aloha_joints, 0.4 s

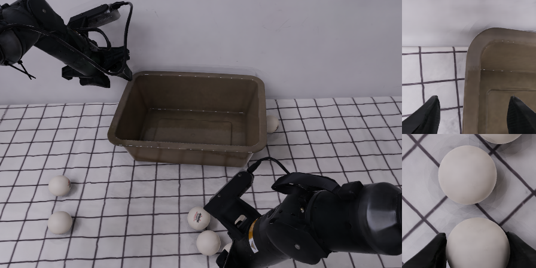R joints 49 105 -50 -3 20 4, 238 -20 29, 21 24 -95, 75 -66 0, 39. L joints -1 136 -124 -29 56 9, 582 209 129, 44 -36 -82, -7 -93 37, 48. Camera 18 23 549, 69 2 -73, 0 -100 -2
[-0.020, 2.374, -2.156, -0.499, 0.969, 0.151, 0.48, 0.855, 1.826, -0.877, -0.059, 0.353, 0.065, 0.39]

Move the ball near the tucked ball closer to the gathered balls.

[-0.020, 2.374, -2.156, -0.499, 0.969, 0.151, 0.49, 0.767, 1.788, -1.079, -0.014, 0.712, 0.002, 0.37]
